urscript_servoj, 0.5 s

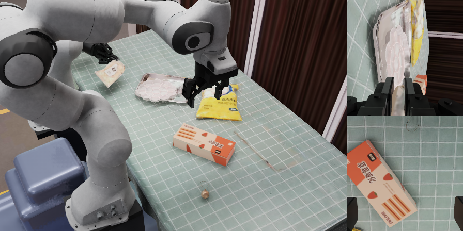R joints -1 -39 -1 -153 -1 112 46, 327 -261 308, -3 0 -100, -100 4 3, 85. L joints 45 26 19 -144 -62 93 39, 289 397 89, 53 -80 -26, 15 -22 96, 11. Camera -175 -952 1029, 36 64 -68, 87 -50 0
servoj([-0.0173, -0.6891, -0.0183, -2.6758, -0.0099, 1.9564, 0.8040]) # right
rq_move(0) # right
servoj([0.7816, 0.4586, 0.3270, -2.5116, -1.0775, 1.6201, 0.6821]) # left
rq_move(223) # left

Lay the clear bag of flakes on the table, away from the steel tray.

servoj([0.7152, 0.5024, 0.3175, -2.5299, -1.1392, 1.8255, 0.7275]) # left
rq_move(217) # left
